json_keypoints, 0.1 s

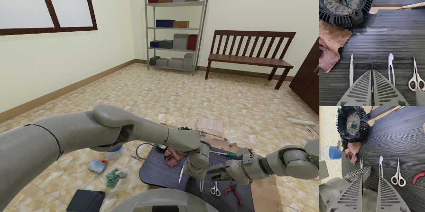R 380 -233 100, 30 54 -79, -30 -73 -61, 43. L 421 -163 16, 25 -11 -96, -39 -92 0, 2. Base. Camera 36 26 727, 84 -1 -54, -1 -100 1
{"right": {"points": [344.5, -298.3, 194.7, 389.7, -210.3, 119.8, 370.4, -256.4, 80.8]}, "left": {"points": [390.9, -150.5, 131.7, 416.2, -173.5, 16.1, 424.9, -153.0, 16.1]}, "base": [0.0, 0.0, 0.000]}

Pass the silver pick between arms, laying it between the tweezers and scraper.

{"right": {"points": [344.4, -298.3, 194.7, 390.0, -209.6, 120.4, 370.1, -257.0, 80.2]}, "left": {"points": [394.9, -153.3, 134.5, 421.9, -175.8, 19.3, 429.7, -157.4, 19.3]}}
